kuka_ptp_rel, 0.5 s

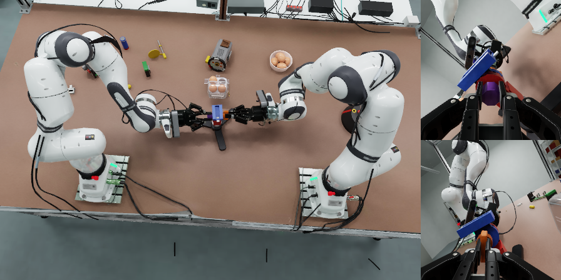R joints 26 28 7 -144 115 97 -144, 265 -48 137, -12 99 1, 86 11 -51, 10. L joints 12 43 -46 -148 -126 111 -117, 254 37 137, 11 -99 4, -68 -10 -72, 26. Camera -302 10 1276, 36 1 -93, 6 -100 1

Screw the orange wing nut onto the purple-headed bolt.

R: PTP_REL {A1 0.43, A2 0.18, A3 0.22, A4 0.40, A5 0.57, A6 0.28, A7 0.08}
R: GRIP(0.3)
L: PTP_REL {A1 0.04, A2 0.14, A3 -0.45, A4 0.39, A5 0.40, A6 -1.13, A7 0.39}
L: GRIP(0.2)
